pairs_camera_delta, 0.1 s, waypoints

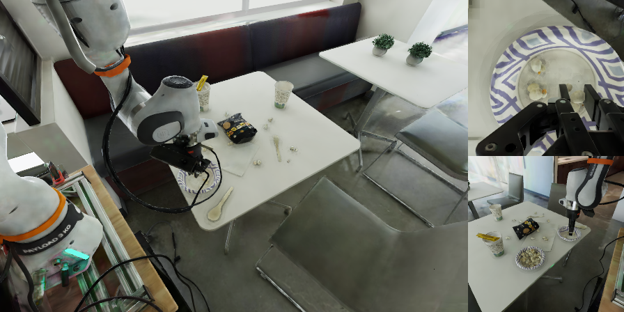R -142 58 741, -3 67 74, -90 -34 26, 22. Camera 646, 1 -66 -75

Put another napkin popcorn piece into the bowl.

position x=-6 y=+10 z=+7 rotation rx=+0.5 ry=+4.2 rz=+3.0 grip=-1
